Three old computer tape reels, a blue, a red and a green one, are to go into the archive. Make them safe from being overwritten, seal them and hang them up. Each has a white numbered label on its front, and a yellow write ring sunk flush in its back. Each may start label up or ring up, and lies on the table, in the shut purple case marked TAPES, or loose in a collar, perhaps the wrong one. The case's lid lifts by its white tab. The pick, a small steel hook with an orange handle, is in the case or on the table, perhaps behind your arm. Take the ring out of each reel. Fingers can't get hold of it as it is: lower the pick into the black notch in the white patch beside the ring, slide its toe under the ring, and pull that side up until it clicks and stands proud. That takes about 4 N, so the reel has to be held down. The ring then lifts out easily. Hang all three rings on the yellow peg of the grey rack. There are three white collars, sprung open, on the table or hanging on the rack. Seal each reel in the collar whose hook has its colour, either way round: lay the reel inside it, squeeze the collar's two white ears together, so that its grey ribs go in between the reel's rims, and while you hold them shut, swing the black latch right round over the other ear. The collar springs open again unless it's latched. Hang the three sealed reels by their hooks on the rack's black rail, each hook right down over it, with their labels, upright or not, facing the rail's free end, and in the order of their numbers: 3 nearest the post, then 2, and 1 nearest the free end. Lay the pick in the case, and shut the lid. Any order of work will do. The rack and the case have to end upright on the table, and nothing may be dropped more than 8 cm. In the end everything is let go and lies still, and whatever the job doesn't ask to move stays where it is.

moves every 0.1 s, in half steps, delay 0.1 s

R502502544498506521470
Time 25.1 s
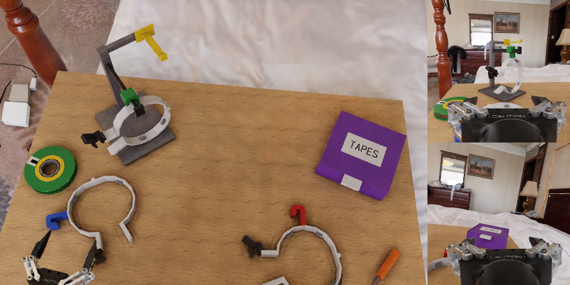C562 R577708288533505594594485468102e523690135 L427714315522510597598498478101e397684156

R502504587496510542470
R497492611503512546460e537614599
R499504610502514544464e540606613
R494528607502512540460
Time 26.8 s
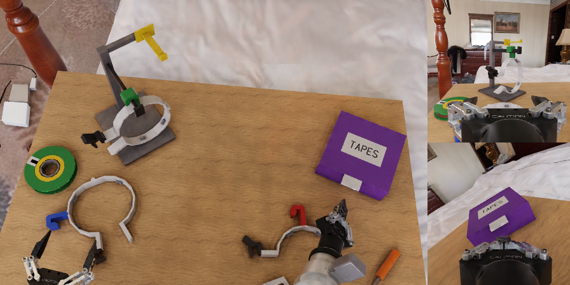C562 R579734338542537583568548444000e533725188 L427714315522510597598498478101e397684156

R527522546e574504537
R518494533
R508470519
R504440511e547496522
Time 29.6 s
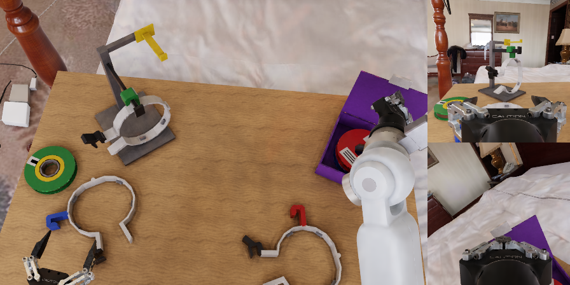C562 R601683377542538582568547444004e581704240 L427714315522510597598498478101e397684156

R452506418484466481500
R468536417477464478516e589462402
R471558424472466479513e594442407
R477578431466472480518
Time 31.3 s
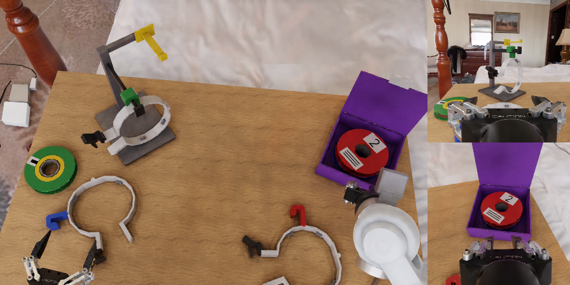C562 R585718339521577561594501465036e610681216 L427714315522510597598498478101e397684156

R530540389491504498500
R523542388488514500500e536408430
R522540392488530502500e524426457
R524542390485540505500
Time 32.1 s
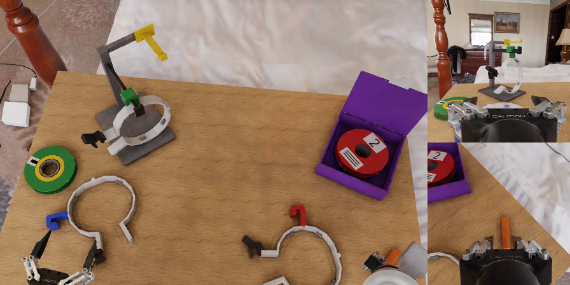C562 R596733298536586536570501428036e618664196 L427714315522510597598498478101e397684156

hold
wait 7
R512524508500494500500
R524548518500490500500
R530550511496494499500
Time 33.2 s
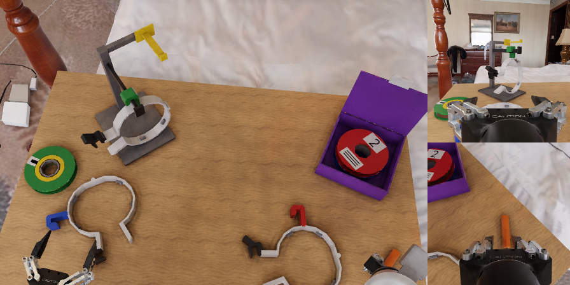C562 R597736299535586538571502430036e618664195 L427714315522510597598498478101e397684156

R522538506
R512528508
R512526508e501500506
R507518505500500500464e503494506
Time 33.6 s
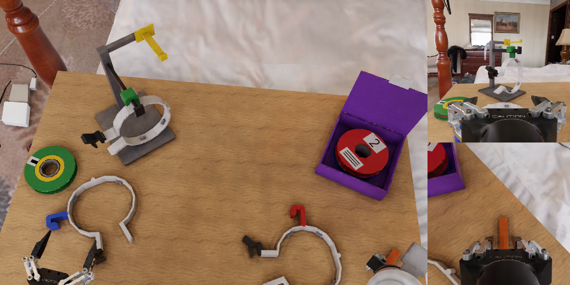C562 R600743301534587537572501431036e617665195 L427714315522510597598498478101e397684156

R509504502500500500464
R504498501500500500475
R504498501500502500484
R504498501500500500484
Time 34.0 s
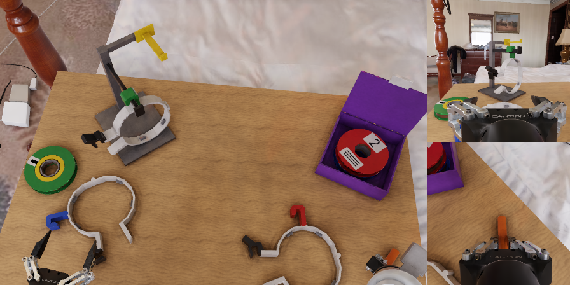C562 R601745301534587537572501431017e618664196 L427714315522510597598498478101e397684156

R502498502500500500484
R502460500
R498422500502498502490
R480414514519480515490
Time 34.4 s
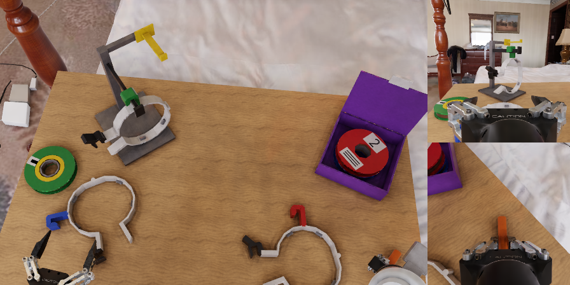C562 R601740300533587536572501431017e618659195 L427714315522510597598498478101e397684156

R460434516528464527490
R442460503525456524490
R416474508525452524490
R397490505520454521490
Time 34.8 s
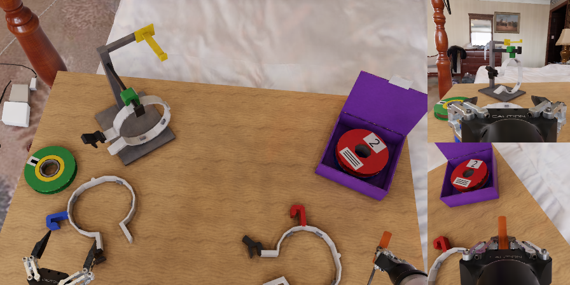C562 R589727306505581559585528455017e620629188 L427714315522510597598498478101e397684156

R400494509519460515490
R388496513517462513490
R387498517514462512490
R386496520514462510490
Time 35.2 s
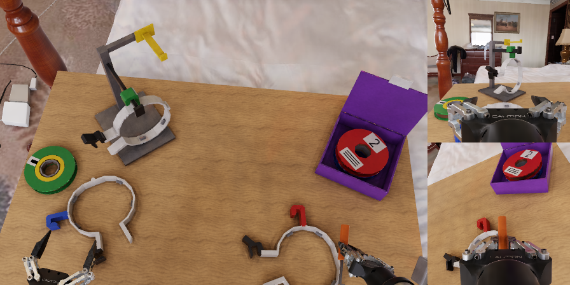C562 R567725309477571566590541487017e619627189 L427714315522510597598498478101e397684156

R390496521516464507490
R390498523513464506490
R388498523513462504490
R391494529515462501490
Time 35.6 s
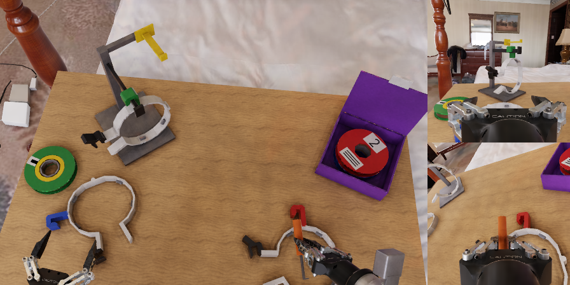C562 R544725313456564563588544517017e620648191 L427714315522510597598498478101e397684156

R391496527512464500490e473632542
R389500527512464498490e469616561
R387498528511462496490
R391502525511460492490
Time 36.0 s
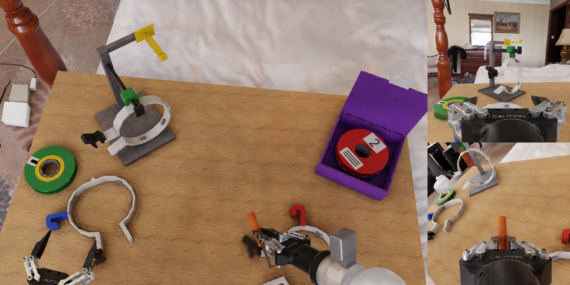C562 R521725318441560554581539545017e615672201 L427714315522510597598498478101e397684156

R391504525512460490490
R391508525510458486490e483494636
R391510525508456480490e485456660
R399516527511452471490
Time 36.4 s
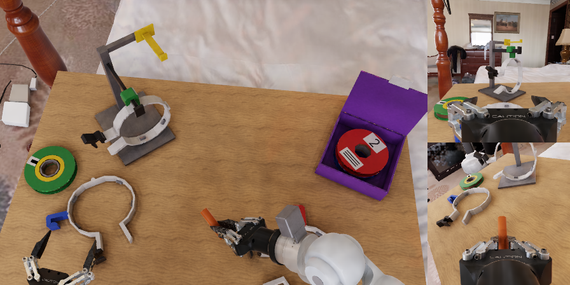C562 R498727322432562539566529569017e609679225 L427714315522510597598498478101e397684156

R399522523510448466490
R421528521508452458490e437364683
R443530519509454451490
R472544515506466458490
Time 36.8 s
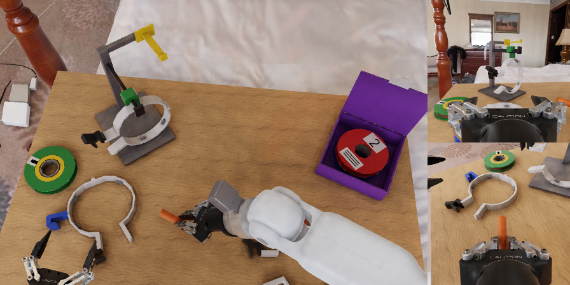C562 R478731325439577520542510590017e599661259 L427714315522510597598498478101e397684156

R488558512504476467490e425432577
R501560506501490484490
R501544504
R506528501e491490508
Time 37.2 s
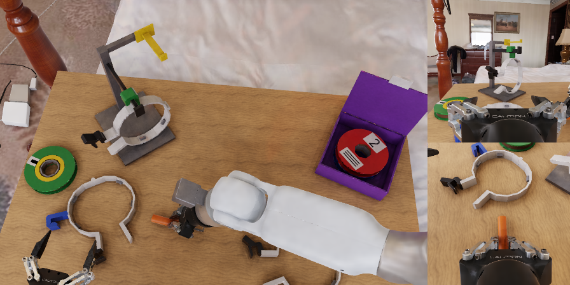C562 R474741327451586514529501596017e587647274 L427714315522510597598498478101e397684156

R501512496e493484507
hold
hold
hold
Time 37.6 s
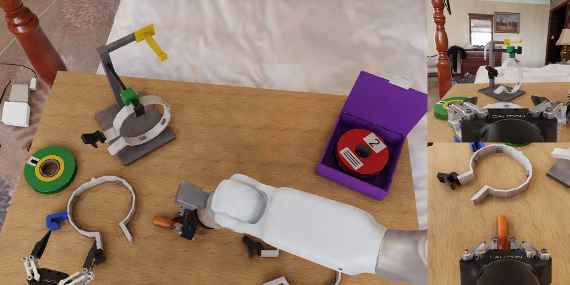C562 R475744327452586514530501595017e586646275 L427714315522510597598498478101e397684156

hold
R500500500500500500518
R498500500500500500518
R498500500500500500516
R500500500500500500506
hold
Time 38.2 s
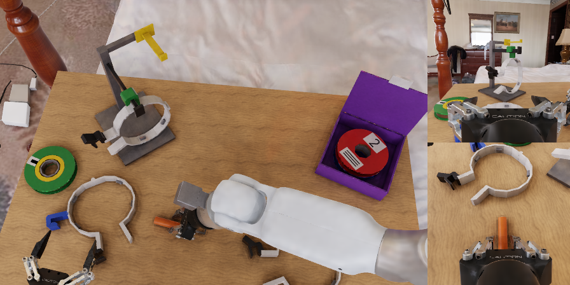C562 R475744327452586514530501596033e586646275 L427714315522510597598498478101e397684156

hold
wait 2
R520464496504498501500
R537430493509494502500
R527428503528480509500e548440462
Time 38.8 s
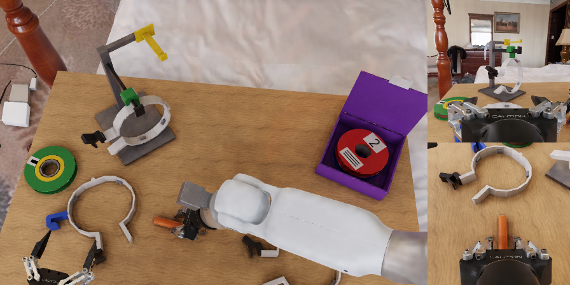C562 R478740326451586515529500596034e589644273 L427714315522510597598498478101e397684156

R504444509546468516500e544458461
R491468516550468515500
R479476526552470517500
R462480538554472516500
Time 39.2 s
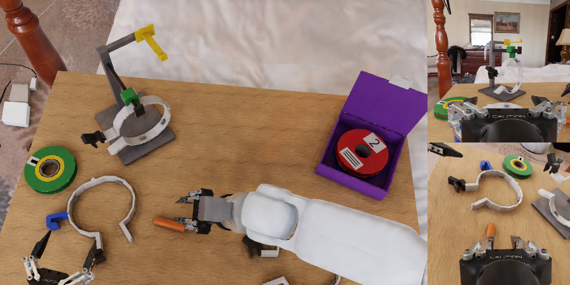C562 R477727331438572531510469594034e596638267 L427714315522510597598498478101e397684156

R460490544554478514500
R449490554557482512500e482556514
R444494559557484512500e472566522
R435492565559486511500
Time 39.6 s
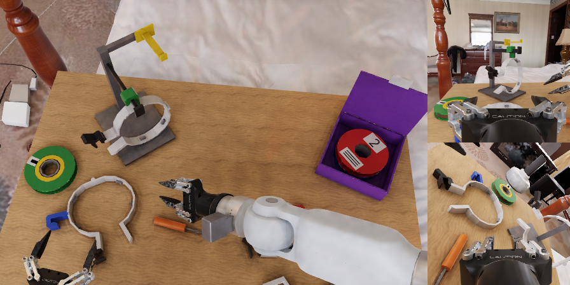C562 R468722342425548546501432573034e595645268 L427714315522510597598498478101e397684156

R438496571560492507500
R438496569562494505500
R438498571562496503500
R442496572561502501500e420578527
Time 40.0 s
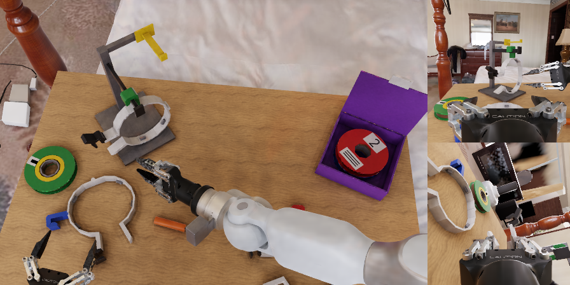C562 R455718356420519556501406534034e583657275 L427714315522510597598498478101e397684156

R446494571562504496500e414580520
R471502542534504498500
R495506519508504500500
R505502505
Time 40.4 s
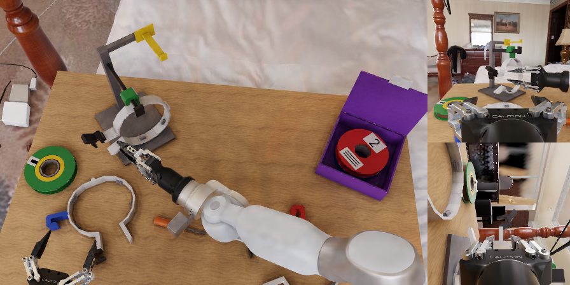C562 R446717366420501560500400501034e570669279 L427714315522510597598498478101e397684156

hold
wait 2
R487502509
R477502517
R473500519
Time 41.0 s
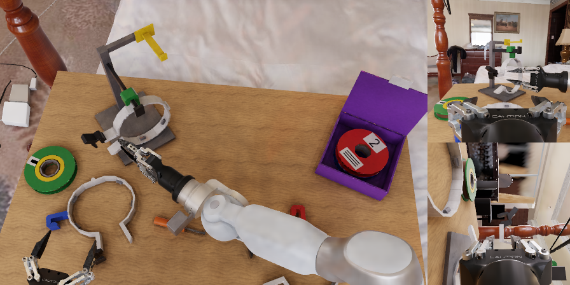C562 R445717368421500561501400501034e569669279 L427714315522510597598498478101e397684156

R481502516
R488502510
R489502508e493518495
R487502509e493520495
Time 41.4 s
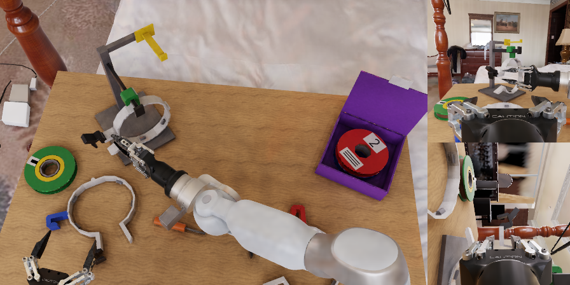C562 R441717371421500561500400501034e565671281 L427714315522510597598498478101e397684156

R489500508
R487500509
R485500509
R491502506
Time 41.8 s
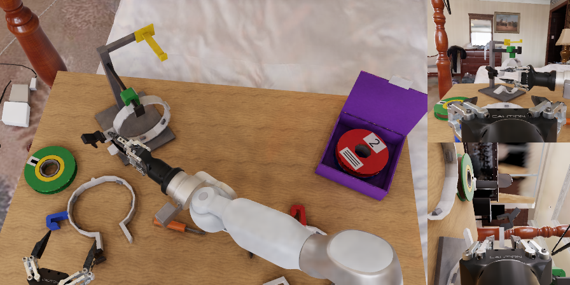C562 R439717372421500561501400501034e563673280 L427714315522510597598498478101e397684156

R496502501500498500467
R498502500500500500467e503510493
R498500498500500500477e503510495
R500500498498500500492
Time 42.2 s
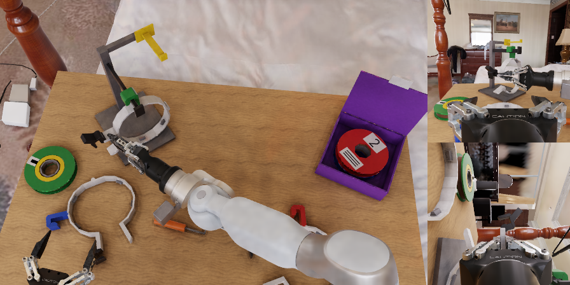C562 R438718373421500561500400501010e562674281 L427714315522510597598498478101e397684156

R500500498498500500492
R500500500500500500492
hold
hold
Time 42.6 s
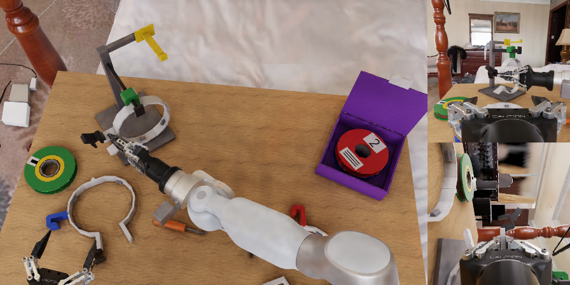C562 R438718373421500561501400501010e562674280 L427714315522510597598498478101e394685158

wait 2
R500484500 L524500532500528500489
R500468500 L546500562498554500489
R516466511 L548506562500564510486
R531470523 L553514543499564515492
R556486516 L544528530496562521491
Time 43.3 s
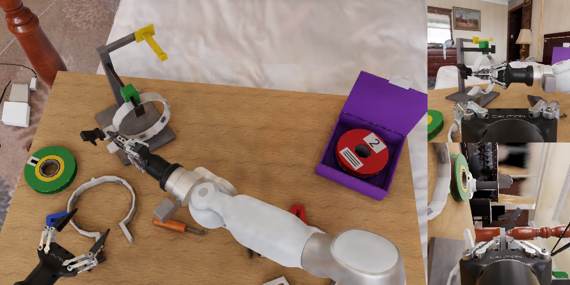C562 R440714373420501560501400502010e565672280 L439715324557512582582499443087e376688176

R568492503e550502476 L537530525495560527494
R572496470498500500492e572504462 L521538525492556534491
R570498442494500501492 L505538526491554540494
R560490440470502504492 L475540531487546547491
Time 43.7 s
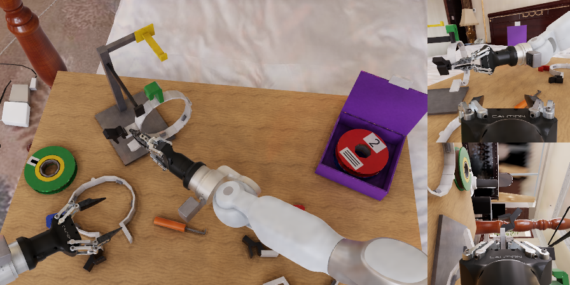C562 R454713371421501561500400503010e576670275 L447721328582530549549509413077e357682206

R550482452448502504492 L454540537486538554494
R543462469442504505492 L423532547484526556491
R544466484440508503492e551460470 L402528551480516557494
R545480491439514499492e536470477 L390514553481502550492
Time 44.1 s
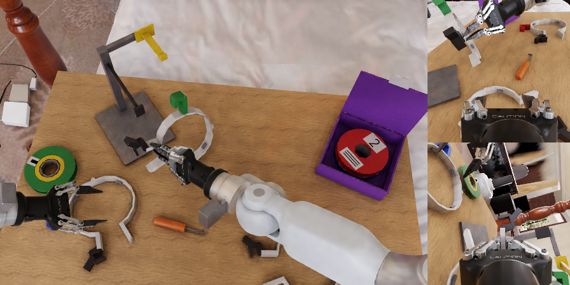C562 R466713363423524559502409541010e590663268 L436729335573565523521511403068e349668234

R549488499440518497492 L392498553483492542494
R551494502442520495492 L391492547484484536495
R556500508444524492492 L395490548485478529500
R559508513445528490492 L397502548488478521500
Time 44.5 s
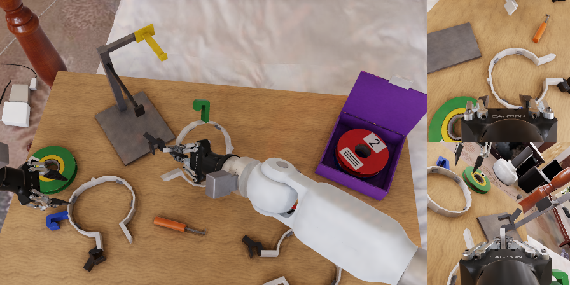C562 R476714362432553551509437577010e595656266 L414730344548586517525505403060e351665246

R560514517447532490492 L400512552489478516500e511496537
R559520519449534489492e475480527 L439514532494486509500e504488524
R563526519451538487492 L480504512
R565534520453542487492
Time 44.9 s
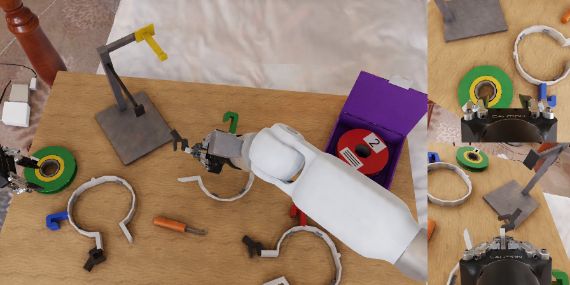C562 R489720364449577538525471592010e591649271 L398731352537591516536502407060e352665251

R565538518455544486492
R566544516456548484492e417330556
R587550520461552475492e385324557 Le494480501
R574530525478536480492e417390532 Le494480501
